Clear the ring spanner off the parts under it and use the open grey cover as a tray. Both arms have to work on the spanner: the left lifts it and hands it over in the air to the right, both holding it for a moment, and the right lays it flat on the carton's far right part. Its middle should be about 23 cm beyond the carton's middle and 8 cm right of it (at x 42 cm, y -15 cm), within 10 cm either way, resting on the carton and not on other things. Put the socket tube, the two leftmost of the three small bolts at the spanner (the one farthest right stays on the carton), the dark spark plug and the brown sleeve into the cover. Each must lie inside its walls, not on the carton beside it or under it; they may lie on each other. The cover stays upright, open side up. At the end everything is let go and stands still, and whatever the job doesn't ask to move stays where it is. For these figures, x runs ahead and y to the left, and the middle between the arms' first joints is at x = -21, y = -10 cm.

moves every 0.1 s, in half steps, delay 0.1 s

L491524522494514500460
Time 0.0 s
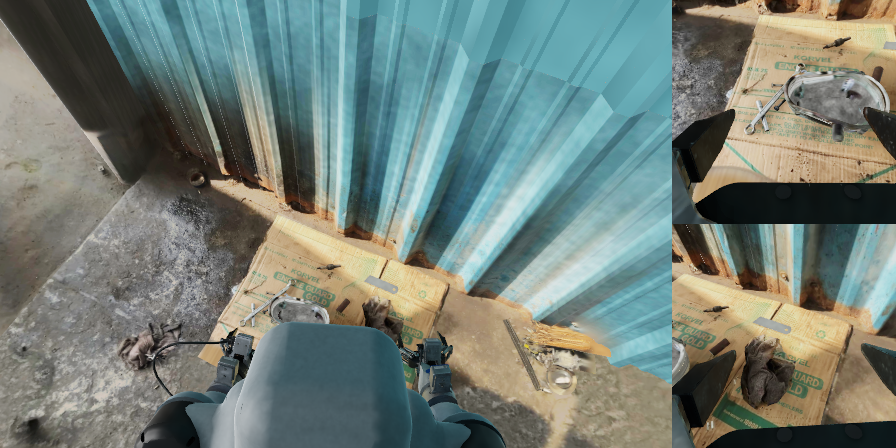C562 R561809334496557582600499506102e575735187 L452815334516562576597503477102e420733195

L482548547486526499460
L459566576484536503460
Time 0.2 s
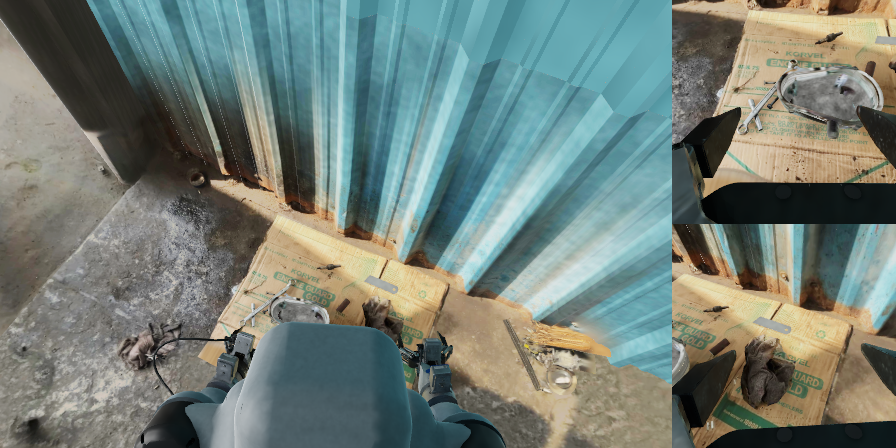C562 R561809334496557582600499506102e575735187 L453818336522565573596500470084e416736199

L458576584480542503460
L450584588478542507466
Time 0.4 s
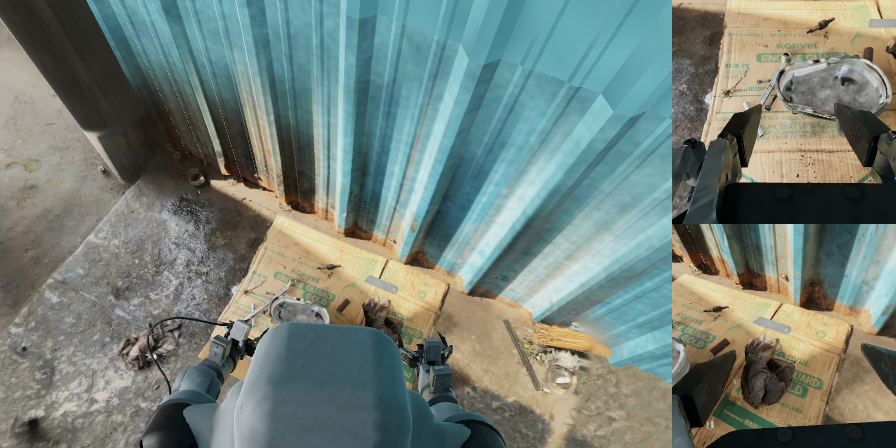C562 R561809334496557582600499506102e575735187 L450825343533569564590498457056e406741212

L456586588478542507478
L463588574478540505491
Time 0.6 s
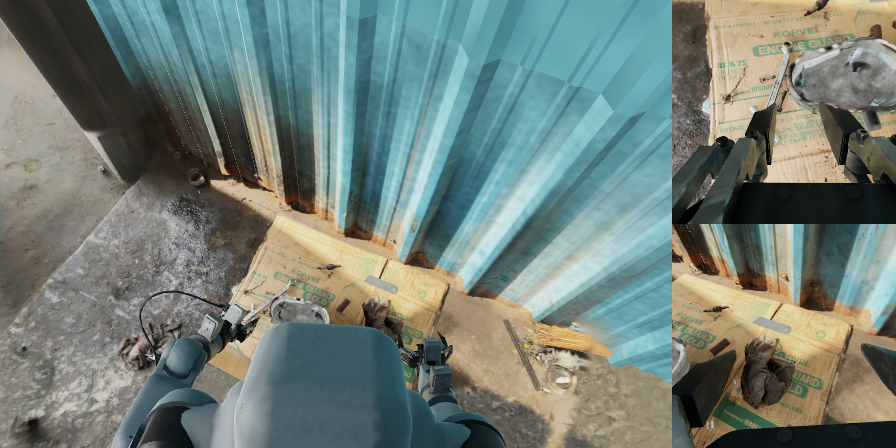C562 R561809334496557582600499506102e575735187 L446833352541574553582496443033e397745228

L463588566480536507500
L474572539484526507500
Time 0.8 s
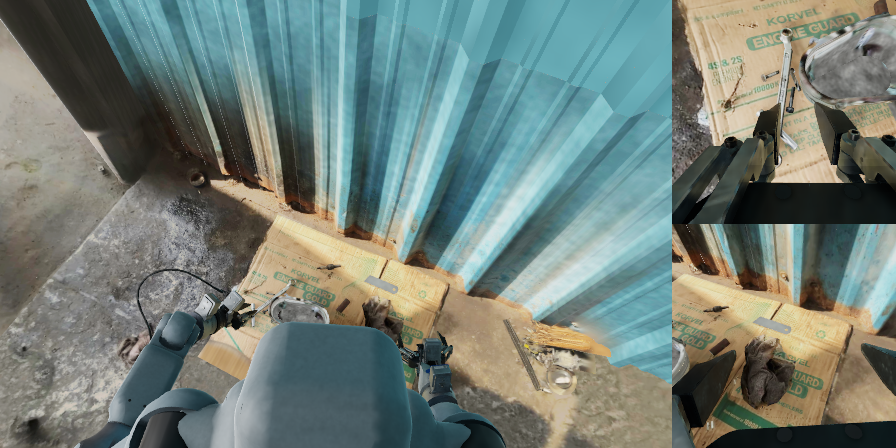C562 R561809334496557582600499506102e575735187 L443841359546578541573492432029e392747244

L485556521488518507500
L494532504494510502500
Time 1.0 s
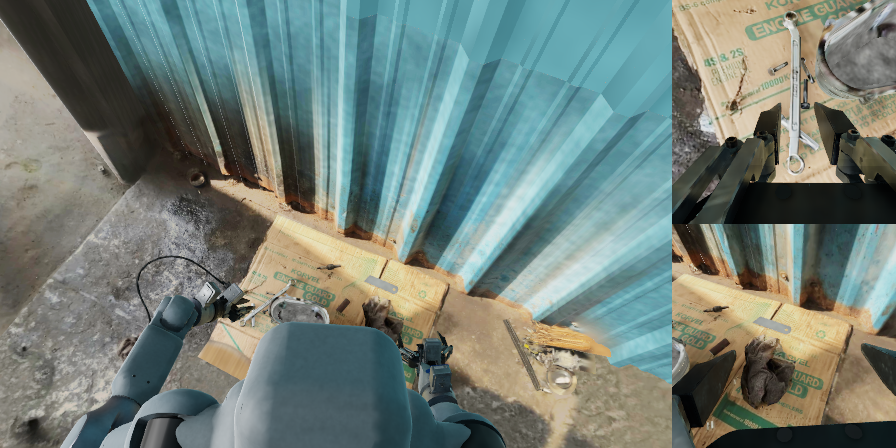C562 R561809334496557582600499506102e575735187 L441847362548581533568490427028e391749255

L498512500
L500504496
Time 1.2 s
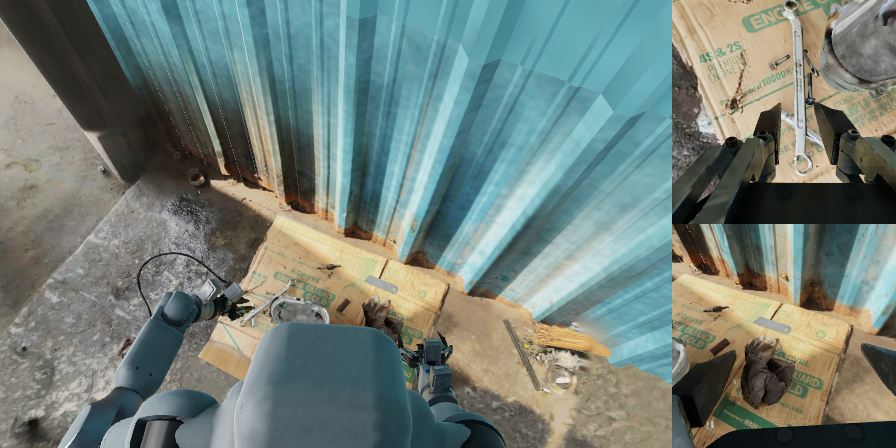C562 R561809334496557582600499506102e575735187 L440850363548582531566490425028e391749258

L502502498
L502502496
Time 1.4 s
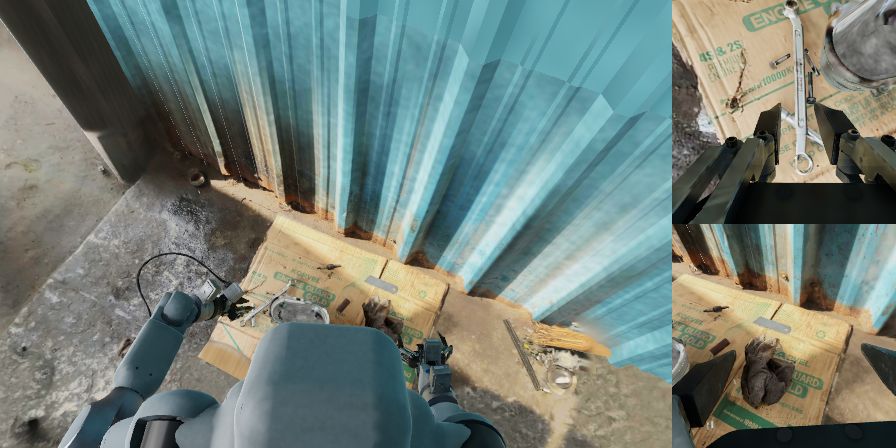C562 R561809334496557582600499506102e575735187 L440850363548582531566490425028e391749258

L502502496
L502502498
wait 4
L510526498
L520554495
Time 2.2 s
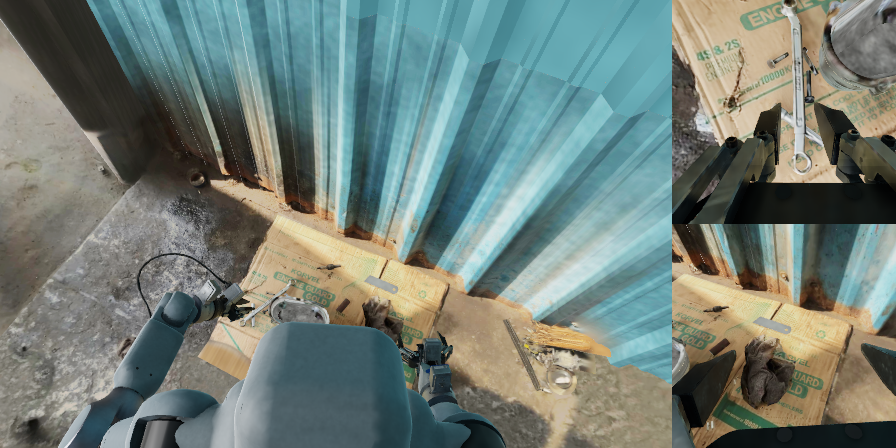C562 R561809334496557582600499506102e575735187 L441851363548582531565490425028e392750259

L526562501
Re522496505 L523552511
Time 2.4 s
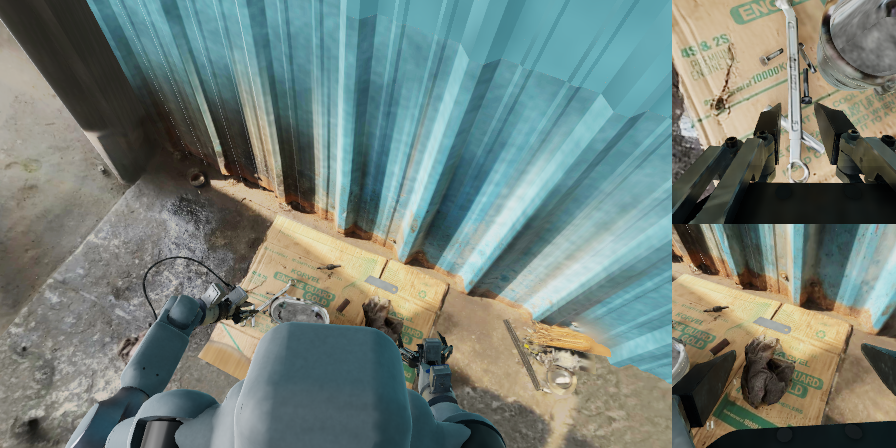C562 R561809334496557582600499506102e576735187 L443857362549582530565489425028e395752260

Re526496505 L513530515
L506516510
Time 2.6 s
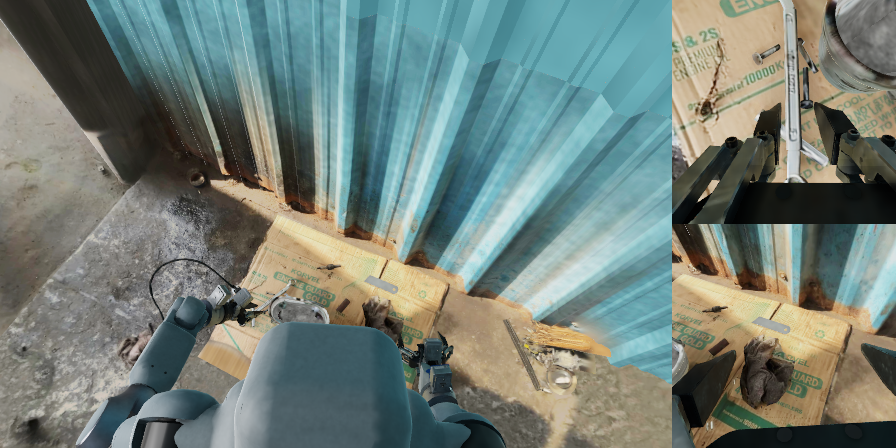C562 R562809334496557582600498505102e577735187 L446861363549582530565489425028e397754262

L498506506500500502472
L500502506500500502472
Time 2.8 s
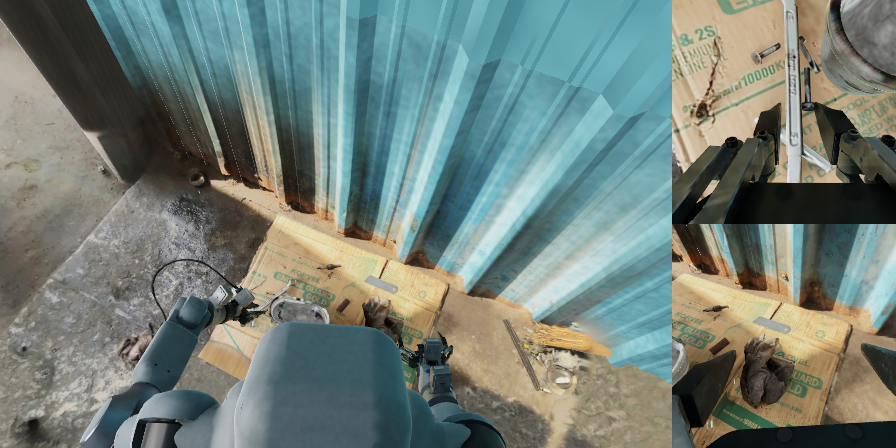C562 R561809334496557582600498506102e578735188 L446862363548582530565489425024e398755263

L500500504500500500481
L500500502500500500487
